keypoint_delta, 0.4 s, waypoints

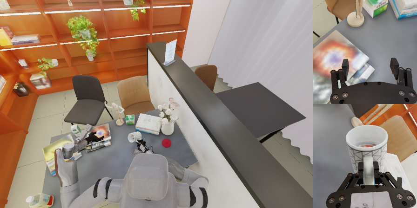R -118 1041 485, -63 21 75, 39 -74 54, 16. L -419 944 492, 34 59 74, 90 2 -43, 70. Camera 1176, 2 75 66, 100 -3 0

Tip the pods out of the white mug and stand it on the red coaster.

R496507510510504506491523487
